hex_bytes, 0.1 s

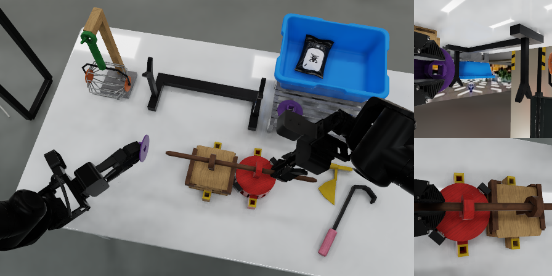R 172 797 245, -45 89 -8, 18 18 97, 13. L -182 796 309, 78 0 63, 0 -100 0, 26. Camera 896, 0 92 39, 100 0 0

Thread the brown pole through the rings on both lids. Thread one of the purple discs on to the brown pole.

81C80180F800800800FFF800800800800800800DD3
